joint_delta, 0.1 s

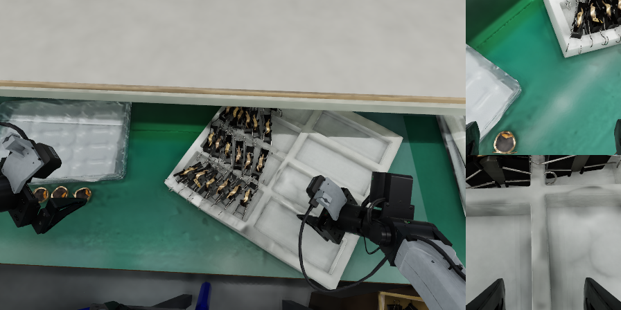R joints -4 77 33 -24 -39 -56, 264 -144 76, 35 61 -71, 86 -51 -2, 55. L joints 47 89 80 -83 40 92, 256 345 212, 44 -46 -77, -71 -70 1, 98. Camera 112 23 708, 40 2 -92, 5 -100 0

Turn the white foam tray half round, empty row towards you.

R537526494561514539499 L500500500500500500501
